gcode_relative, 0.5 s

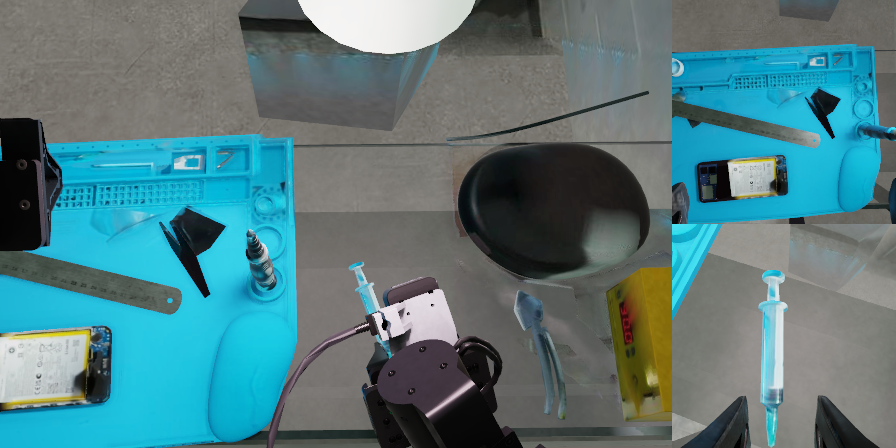R 219 -60 45, 64 22 -74, 34 -94 1, 34. L 277 221 302, 45 -1 -89, 0 -100 2, 98. Camera 101 -1 700, 34 0 -94, -1 -100 0

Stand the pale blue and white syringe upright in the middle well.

T1 G91 G1 X-0.3 Y-0.3 Z-0.4 A-0.3 B0.0 C-0.2 S35.0
